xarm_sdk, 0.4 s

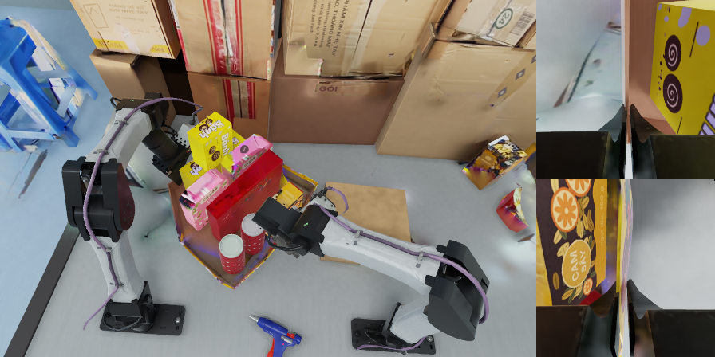R 199 -27 105, 47 0 -88, -55 -78 -29, 5. L 351 274 99, -1 -37 -93, -61 -73 30, 3. Camera -98 15 901, 51 1 -86, 6 -100 3
right.set_servo_cartesian([199.2, -26.7, 104.9, -161.6, -21.9, -42.2])
right.set_gripper_position(53)
left.set_servo_cartesian([351.3, 274.0, 98.7, 161.9, -12.6, -35.8])
left.set_gripper_position(25)

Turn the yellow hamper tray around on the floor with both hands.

right.set_servo_cartesian([202.4, -34.5, 108.5, -161.9, -24.4, -42.4])
right.set_gripper_position(0)
left.set_servo_cartesian([347.9, 272.1, 96.4, 160.6, -11.7, -34.9])
left.set_gripper_position(0)
